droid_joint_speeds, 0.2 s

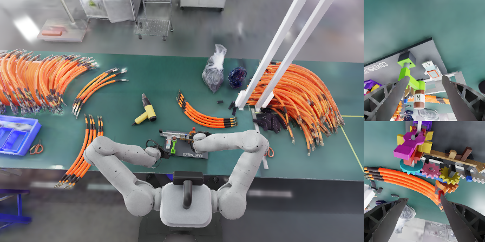R joints 26 -65 -48 -115 -36 7 55, 479 -100 173, 63 -8 -77, -9 98 -17, 59. L joints -30 -44 73 -129 69 7 -28, 370 146 104, 50 -28 -82, 48 88 0, 58. Camera -104 26 1395, 48 0 -88, 3 -100 1

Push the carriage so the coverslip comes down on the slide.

[0.00, 0.00, 0.00, 0.00, 0.00, 0.00, 0.00, 0.28, 0.00, -0.01, 0.02, 0.01, 0.02, -0.01, 0.02, 0.28]
